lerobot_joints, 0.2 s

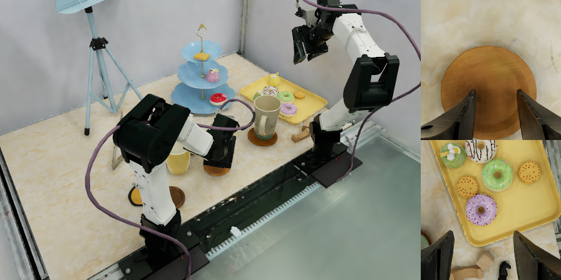R joints -31 54 66 -57 -12 -12, 228 -406 244, 68 -18 -71, -25 -97 0, 52. L joints -69 88 35 8 -17 -14, 163 -7 28, 50 -54 -68, -74 -67 -1, 36. Camera -439 467 797, 61 -44 -66, -59 -81 0
{"right_j1.pos": -30.8, "right_j2.pos": 54.1, "right_j3.pos": 65.8, "right_j4.pos": -57.2, "right_j5.pos": -11.6, "right_j6.pos": -11.5, "right_grip.pos": 58, "left_j1.pos": -69.5, "left_j2.pos": 87.7, "left_j3.pos": 34.6, "left_j4.pos": 7.8, "left_j5.pos": -16.8, "left_j6.pos": -14.3, "left_grip.pos": 40}

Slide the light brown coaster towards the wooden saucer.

{"right_j1.pos": -30.8, "right_j2.pos": 54.1, "right_j3.pos": 65.8, "right_j4.pos": -57.2, "right_j5.pos": -11.6, "right_j6.pos": -11.5, "right_grip.pos": 58, "left_j1.pos": -68.8, "left_j2.pos": 96.6, "left_j3.pos": 43.3, "left_j4.pos": 5.2, "left_j5.pos": -13.6, "left_j6.pos": -13.1, "left_grip.pos": 40}
